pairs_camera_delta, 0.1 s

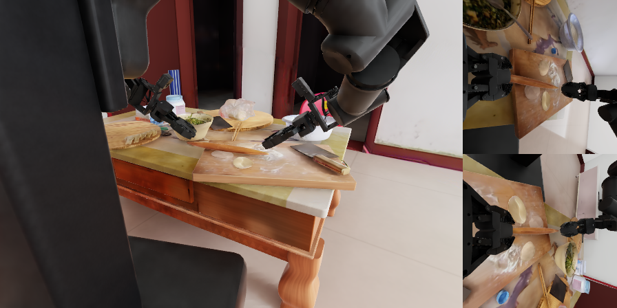R 119 -36 810, -76 41 50, 37 -36 86, 0. L -149 -76 911, 79 61 13, -15 39 -91, 0. Camera 363, 0 -92 -39

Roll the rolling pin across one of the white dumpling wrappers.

R: position x=-1 y=+8 z=+3 rotation rx=+0.0 ry=-0.2 rz=-0.1 | L: position x=-5 y=+4 z=+4 rotation rx=-0.1 ry=-0.8 rz=-1.9
